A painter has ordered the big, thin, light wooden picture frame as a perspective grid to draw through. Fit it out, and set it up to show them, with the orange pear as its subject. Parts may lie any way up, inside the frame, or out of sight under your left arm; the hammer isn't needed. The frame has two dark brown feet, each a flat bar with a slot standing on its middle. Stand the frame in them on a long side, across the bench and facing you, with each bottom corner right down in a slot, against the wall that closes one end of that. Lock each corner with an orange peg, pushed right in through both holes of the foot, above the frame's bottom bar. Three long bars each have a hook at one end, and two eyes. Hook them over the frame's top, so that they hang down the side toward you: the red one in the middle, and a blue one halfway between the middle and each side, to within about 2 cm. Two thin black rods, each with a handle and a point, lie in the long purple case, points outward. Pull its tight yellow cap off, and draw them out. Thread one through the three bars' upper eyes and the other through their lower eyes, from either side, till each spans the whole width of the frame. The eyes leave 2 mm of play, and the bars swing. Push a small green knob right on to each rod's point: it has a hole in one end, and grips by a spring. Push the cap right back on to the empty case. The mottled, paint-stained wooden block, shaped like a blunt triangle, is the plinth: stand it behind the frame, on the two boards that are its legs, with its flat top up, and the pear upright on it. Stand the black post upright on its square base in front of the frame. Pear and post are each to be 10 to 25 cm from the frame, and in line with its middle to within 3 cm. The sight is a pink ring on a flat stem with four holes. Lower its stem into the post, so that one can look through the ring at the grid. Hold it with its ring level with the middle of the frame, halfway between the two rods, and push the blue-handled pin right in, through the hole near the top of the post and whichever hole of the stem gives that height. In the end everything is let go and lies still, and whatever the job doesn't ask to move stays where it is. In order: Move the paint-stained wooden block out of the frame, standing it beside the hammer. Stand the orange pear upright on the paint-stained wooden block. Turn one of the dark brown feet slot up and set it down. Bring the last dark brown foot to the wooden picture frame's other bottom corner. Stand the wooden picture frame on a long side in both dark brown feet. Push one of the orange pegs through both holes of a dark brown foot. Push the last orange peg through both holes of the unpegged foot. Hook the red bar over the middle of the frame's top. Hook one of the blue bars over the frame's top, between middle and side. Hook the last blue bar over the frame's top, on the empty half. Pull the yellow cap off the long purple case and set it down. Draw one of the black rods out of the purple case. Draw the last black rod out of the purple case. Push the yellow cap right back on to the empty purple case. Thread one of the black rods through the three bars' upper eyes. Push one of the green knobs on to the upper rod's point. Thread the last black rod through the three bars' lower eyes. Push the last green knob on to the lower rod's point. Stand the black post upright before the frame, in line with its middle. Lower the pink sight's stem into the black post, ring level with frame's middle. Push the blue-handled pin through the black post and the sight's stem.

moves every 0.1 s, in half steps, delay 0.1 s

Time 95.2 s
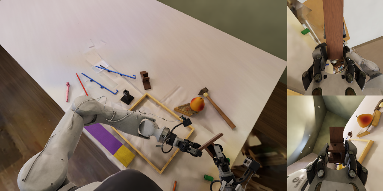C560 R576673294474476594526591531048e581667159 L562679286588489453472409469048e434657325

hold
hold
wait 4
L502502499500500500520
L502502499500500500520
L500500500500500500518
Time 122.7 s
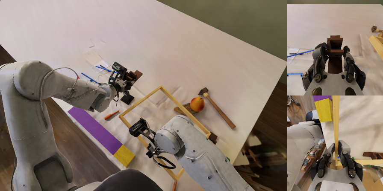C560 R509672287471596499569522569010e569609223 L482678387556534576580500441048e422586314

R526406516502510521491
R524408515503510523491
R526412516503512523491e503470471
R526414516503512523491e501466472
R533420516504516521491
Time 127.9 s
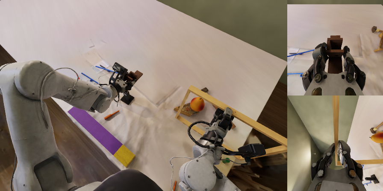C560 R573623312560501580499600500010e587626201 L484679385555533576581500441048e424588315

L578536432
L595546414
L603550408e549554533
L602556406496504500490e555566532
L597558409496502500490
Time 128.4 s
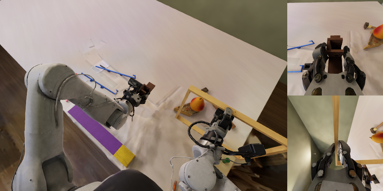C560 R573623312561501580499600500009e587626201 L506689367555533577581501442048e436597321

L583560425
L572562435
L540564461
L520564478e523562510
L503550494e507548510
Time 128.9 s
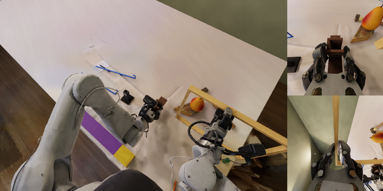C560 R573623312561500580499600500009e587626201 L519702354556534576581501441048e449611324

L499536498
L500516500
L504506498
L504500498
hold
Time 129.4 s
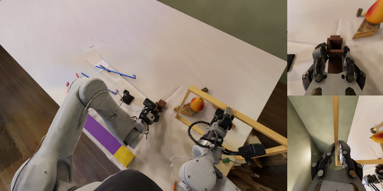C560 R573623312561500580499600500009e587626201 L519708354555534576581501441048e450618325

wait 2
L504506498
L501512497497502499490
L501514497
L496514502
L496510502
L498508501
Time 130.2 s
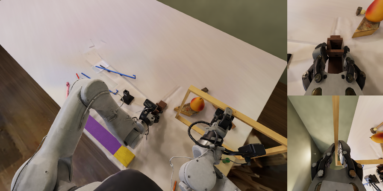C560 R573623312561500580499600500009e587626201 L520711354556535575580499440048e451619325

hold
hold
hold
hold
L500500500500500500516
L500500500500500500516
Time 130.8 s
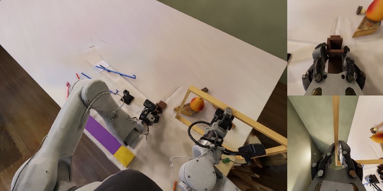C560 R573623312561500580499600500009e587626201 L520711354556535575580499440048e451620325

L500500500500500500514
hold
hold
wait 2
R498484505502500504491 L490490489
R497470511502502508491 L483478480
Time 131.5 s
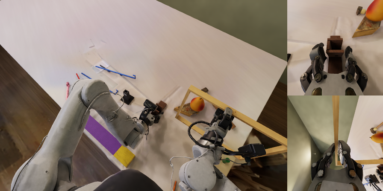C560 R573623313561501580498600500009e586625203 L519711353556535575580499440062e449617325

R495442516503504514491 L467454463
R493424522506506520491 L454438452
R491408523508508520491 L426430471494506505500
R490410523507508521491 L404428498490512512500e367396484
R485410528507506521491e460436536 L387426530490514512500e347382458
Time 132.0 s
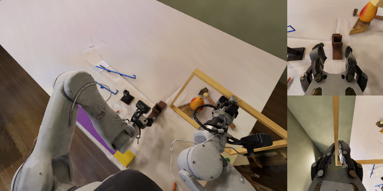C560 R572609317564509576483598503009e582620210 L508699345558539571577500437062e439606323

R481410533507506521491e453430536 L384432541490514512500
R460444541502504508491 L380436556491512514500
R439488548499500498491 L381438562491514514500
R438540541494494488491 L380438567492514515500e444416394
R450564529493492479491e482488516 L380440572492514515500e458442411
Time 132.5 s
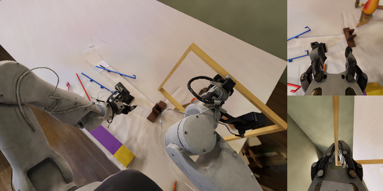C560 R561598328565512575476597505009e571610221 L477684355564556553564500423062e412578304

R456582523491492478491e487490509 L382442573491514514500
R454576520492492475491 L382444573492514515500
R457572518493492479491 L388448567494514514500
R462578518493492481491 L396452564494514514500
R474572511494494488491e485500515 L418464550495510512500
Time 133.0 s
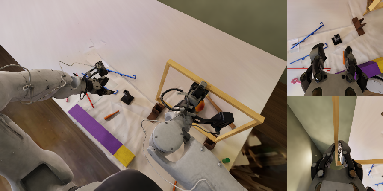C560 R551616333561505579494600499009e568610225 L450671370563568536550499414062e407571292

R483566507494496492491e488496511 L439474539497506508500e472512503
R493542504496500493491 L469488518e473510500
R496530502 L491494509
R500518500
R502510499e498490496
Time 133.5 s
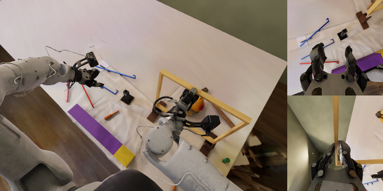C560 R549627334561505579497600496009e566611227 L443668374562571534548500412062e403572292

Re498488496
hold
hold
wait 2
R502510499
R502520499
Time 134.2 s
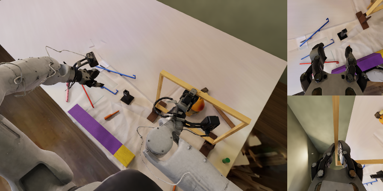C560 R549627334561505579497600496009e565610227 L443668374562571534548500412062e403572292

R500528500
R500532500e494490501
R500532500e491484500
R500526500
R500524500
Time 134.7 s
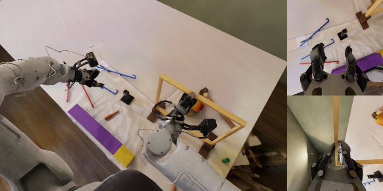C560 R549634334561505579497600496009e564609228 L443668374562571534548500412062e403572292

R500526500
R500528500e490488503
R500526500e488482502
R500514500
R502510499
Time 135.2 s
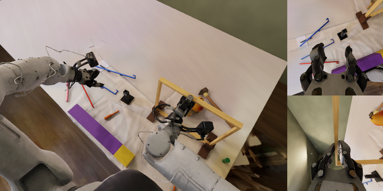C560 R549640334560505579497600496009e562608229 L443668374562571534548500412062e403572292

R502508499
R500510500e486478498
R500508500e486478498
hold
hold
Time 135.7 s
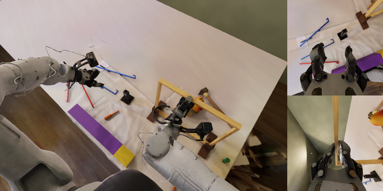C560 R549641334560505580497600496009e560606230 L443668374562571534548500412062e403573292

hold
hold
L501504493504512503470
L501510484510524506470
L502514478518538509480
L502518474522548511500
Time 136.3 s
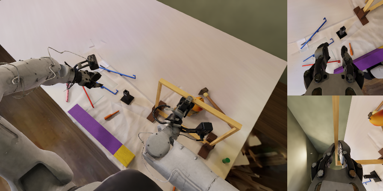C560 R549641334560505579497600496009e560606230 L442671371563573528531509405033e399575293

L504518473523554510500
L505516475526556511500
L503516476527558513500
L503514476528562515500
L504514478528564515500e472526508
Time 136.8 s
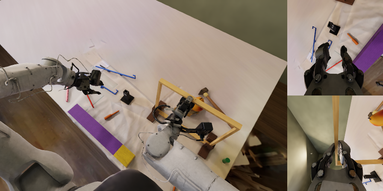C560 R549641334561505579497600496009e560606230 L442676364563576512482530406033e391580294

L506516477528566515500e480522508
L506514477531570516500
L503516476532570517500
L502520474530570518500
L502520470530572518500
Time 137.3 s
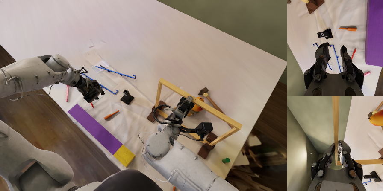C560 R549641334561505579497600496009e560606230 L442681358552585498427544448033e389584296

L502520470530572518500
L502522470528572519500
L502524470528572519500
L502524470529570521500
L502526465529570521500
